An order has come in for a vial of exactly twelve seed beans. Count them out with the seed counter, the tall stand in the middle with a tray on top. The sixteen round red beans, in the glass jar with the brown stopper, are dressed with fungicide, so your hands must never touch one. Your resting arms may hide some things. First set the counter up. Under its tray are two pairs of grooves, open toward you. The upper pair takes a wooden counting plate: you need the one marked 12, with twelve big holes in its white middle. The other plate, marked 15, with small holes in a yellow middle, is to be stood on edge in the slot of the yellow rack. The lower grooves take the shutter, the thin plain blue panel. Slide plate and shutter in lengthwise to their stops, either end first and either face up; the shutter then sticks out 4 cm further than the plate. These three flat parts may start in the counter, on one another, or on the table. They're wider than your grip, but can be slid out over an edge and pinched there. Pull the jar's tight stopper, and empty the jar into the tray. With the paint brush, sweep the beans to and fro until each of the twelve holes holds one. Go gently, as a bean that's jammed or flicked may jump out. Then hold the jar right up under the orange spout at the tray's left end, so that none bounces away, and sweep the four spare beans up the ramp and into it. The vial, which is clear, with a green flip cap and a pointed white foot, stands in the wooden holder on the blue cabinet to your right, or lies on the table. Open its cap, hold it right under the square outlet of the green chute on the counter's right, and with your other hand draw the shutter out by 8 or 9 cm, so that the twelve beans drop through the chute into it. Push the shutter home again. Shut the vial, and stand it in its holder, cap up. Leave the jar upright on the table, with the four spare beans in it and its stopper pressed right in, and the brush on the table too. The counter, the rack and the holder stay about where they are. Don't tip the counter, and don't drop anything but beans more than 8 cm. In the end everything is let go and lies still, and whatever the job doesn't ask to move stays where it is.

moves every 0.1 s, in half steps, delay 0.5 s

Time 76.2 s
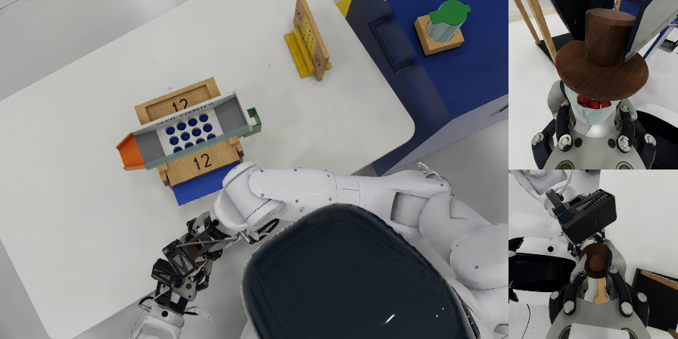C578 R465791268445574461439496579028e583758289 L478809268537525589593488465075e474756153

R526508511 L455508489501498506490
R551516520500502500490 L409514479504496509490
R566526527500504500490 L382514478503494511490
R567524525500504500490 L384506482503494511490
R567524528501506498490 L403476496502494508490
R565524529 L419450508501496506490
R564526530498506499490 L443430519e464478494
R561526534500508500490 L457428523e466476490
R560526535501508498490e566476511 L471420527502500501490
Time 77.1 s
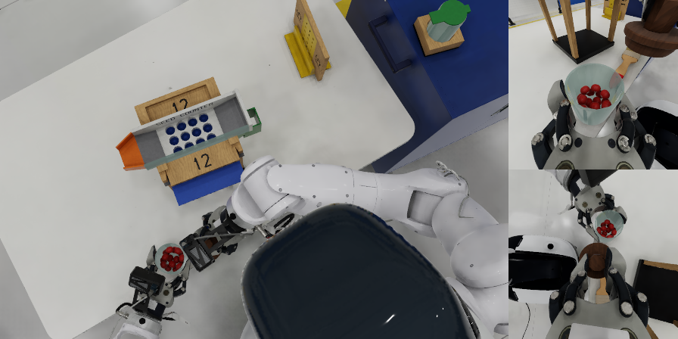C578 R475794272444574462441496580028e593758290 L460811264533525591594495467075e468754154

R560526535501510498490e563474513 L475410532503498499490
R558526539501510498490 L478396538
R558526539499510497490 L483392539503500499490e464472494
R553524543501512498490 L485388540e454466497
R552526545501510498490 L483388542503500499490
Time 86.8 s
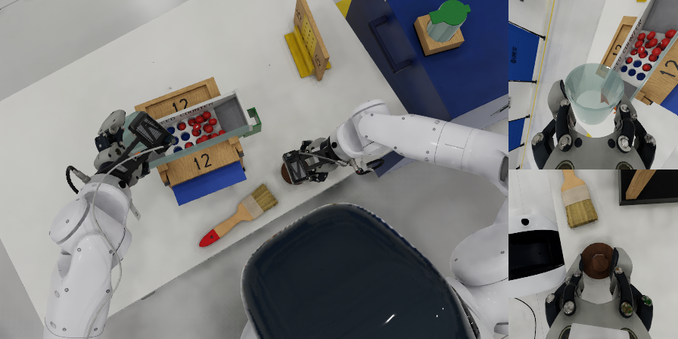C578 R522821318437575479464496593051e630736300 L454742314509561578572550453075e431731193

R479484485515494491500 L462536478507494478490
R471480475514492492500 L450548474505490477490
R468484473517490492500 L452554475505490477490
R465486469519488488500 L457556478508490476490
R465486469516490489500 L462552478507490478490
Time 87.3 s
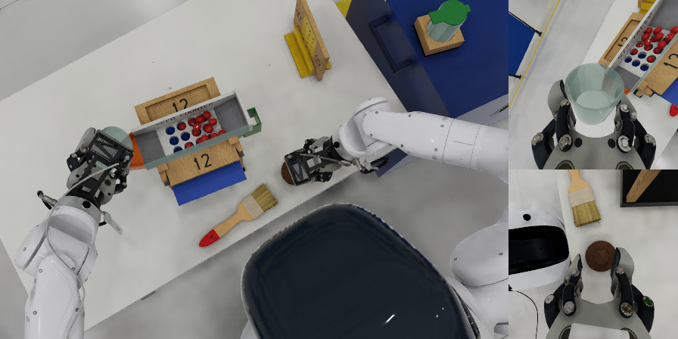C578 R524815318443580482462494592052e631734301 L444744309516555582583538459075e431731183

R462486467517490492500 L470556484508490476490
R458490465519490488500 L474562489511488471490
R461488468511492493500 L482552491507490478490
R450486464511492493500 L496552500508488479490
R443490460517492487500 L505550508513486475490
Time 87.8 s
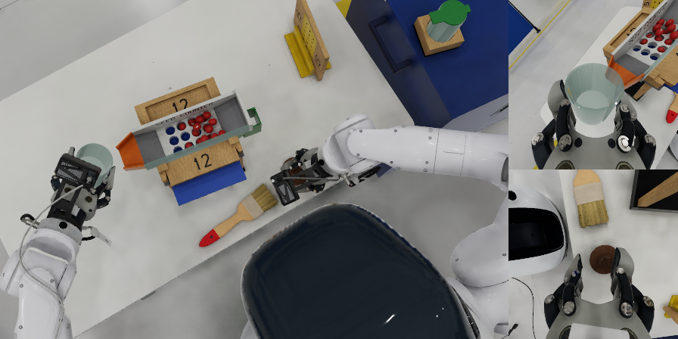C578 R520815311456589491453486587052e627737302 L433756304519546587592522468075e434734176

R440488456511492493500 L510552504508490479490
R438488459508494495500 L512542507509492482490
R435492464508496491500 L513536513512490481490
R424490452507496493500 L518544513510490480490
R446490469 L514530508506494487490
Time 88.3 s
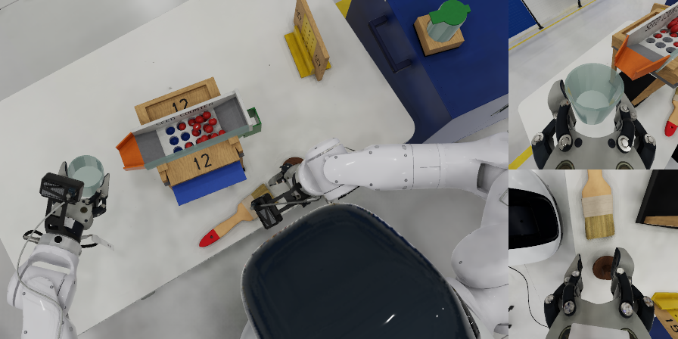C578 R513816303469595502445480581052e615744302 L430768303518534592598504479075e439740174

R448490470501498494500e428496509 L519514512501498494490
R439492469503500488500e402490510 L523502519503498495490
R425488462505498489500 L530500524503498495490
R444490472503498492500 L524498518
R454492476501498491500e427478504 L520496513
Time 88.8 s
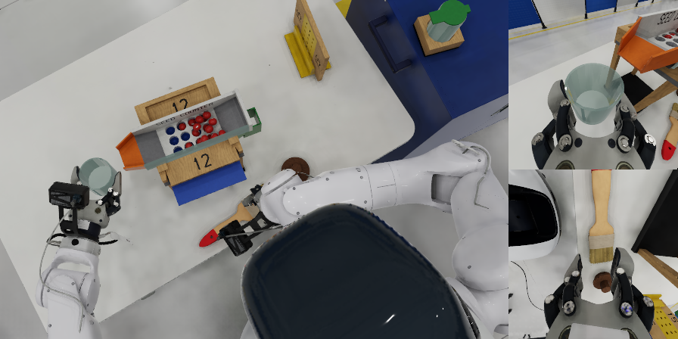C578 R500816293477597507440480578052e595751300 L432778306516525596599491486075e444747177

R456492480500500488500e424468509 L520494510
R456488484503500492500 L520494510
R464490487501500494500 L516494508
R470492484e452470505 L515494507
R471490489501500498500 L513494506
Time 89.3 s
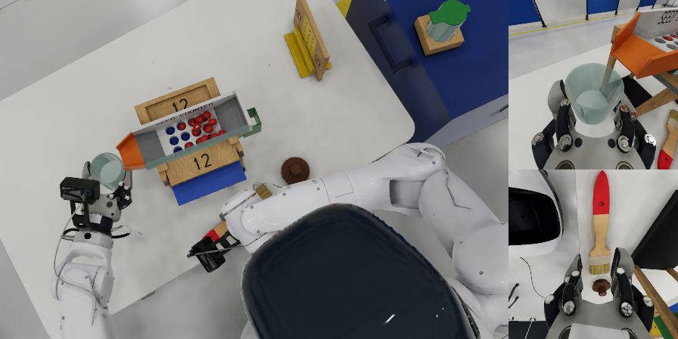C578 R490817287490599510438486578052e576749300 L437778309514524596599489488075e447749179

R476490492502498497500 L511496505
R477492488499500497500 L511496505
R477492488498500499500e462466507 L511496505
R477492488499500497500e460458511 L511496505
R480490497 L508496503
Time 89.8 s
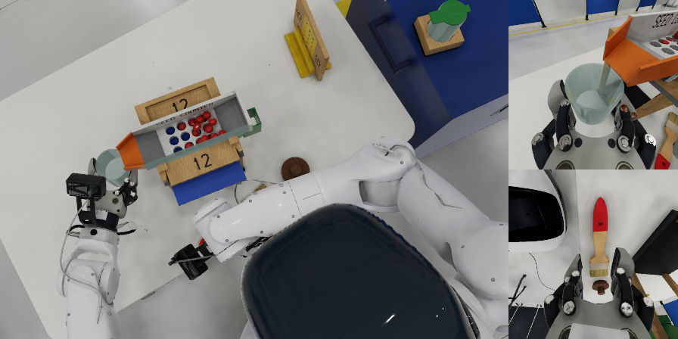C578 R484817284497599512438489577052e563743300 L439778311515524596599489488075e448750179

R485490493 L506496501
R490492494e494490506 L506496501
R490492494e494490506 L503498502
R490492494 L503498502
R491492492
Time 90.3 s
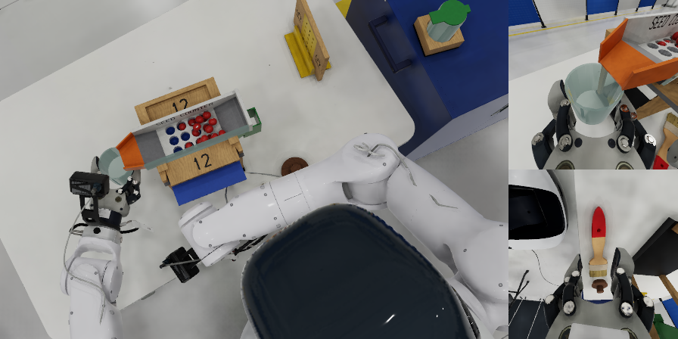C578 R481817283502599513437492577052e556738301 L441777311515524596599489488075e448750180

R492494495
R495496497
hold
hold
hold
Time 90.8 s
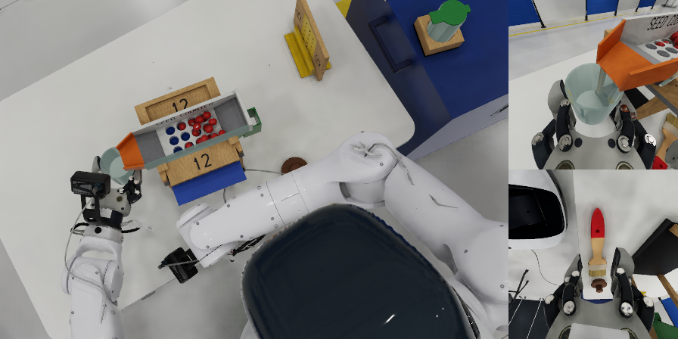C578 R480817283502599512437492577052e555737301 L441777312515523596599489488075e448750180

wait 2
R499518502
R497534501
R501544503
R500544500e483490497
R502544501e480486497
R499540509
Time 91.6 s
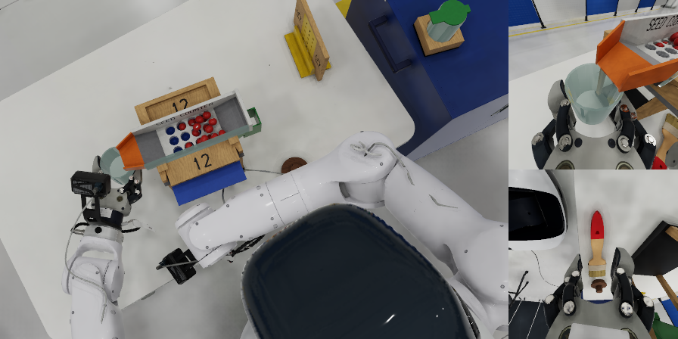C578 R479817282500599512438491578052e554736301 L441777312515523596599489487075e448751180

R500526507501500498460
R502510501500500500460
R501502498500500500460
R503502499500500500476
R503504499501500498475
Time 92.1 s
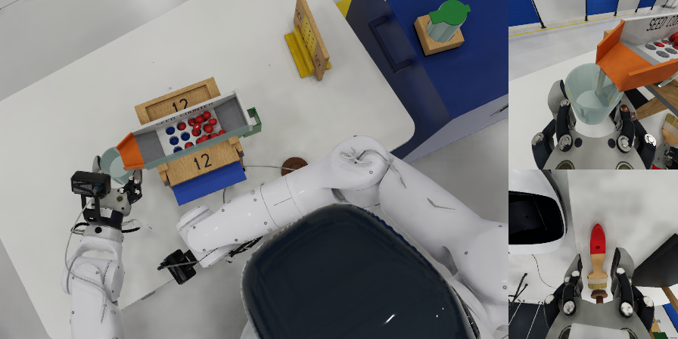C578 R478827283500599512438491578052e552736299 L441777312515523596599489487075e448751180

R503504499501500498475
R504478498
R507454497
R500438500
R497438501e494454532
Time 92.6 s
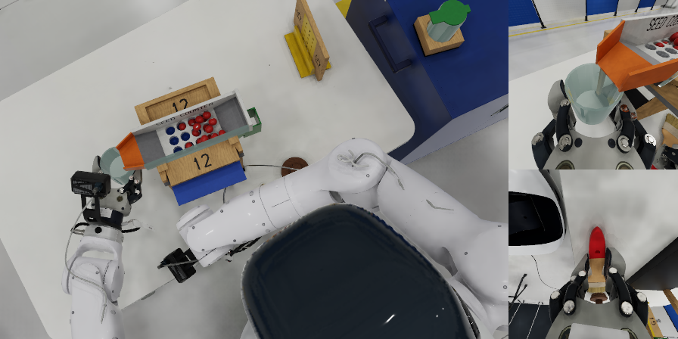C578 R478828283500599512438491578026e552736299 L441777312515523596599489487075e448751180

R497462501e492462524
R496486510
R501500506
hold
hold
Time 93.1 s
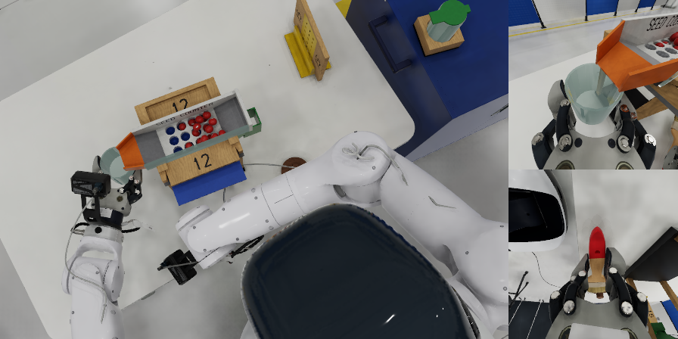C578 R480819281502599511438493578026e552733301 L441777312515523596599489487075e448751180

hold
R511460502490504515490
R523420500482508529490
R529400506479508534490
R529400502479508534490e605458566
R530400505479508534490e608458553
R529398511481508535490
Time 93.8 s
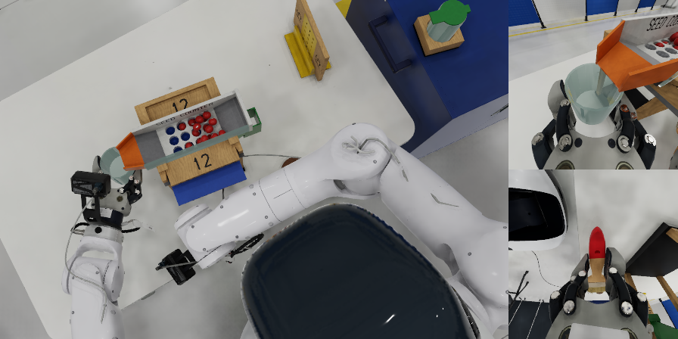C578 R480815281497600509438491578026e556728307 L441777312515523596599489487075e448751180

R524396515481510535490
R519394519482508533490
R511396528483508532490
R507396535483508532490
R502398542485508531490
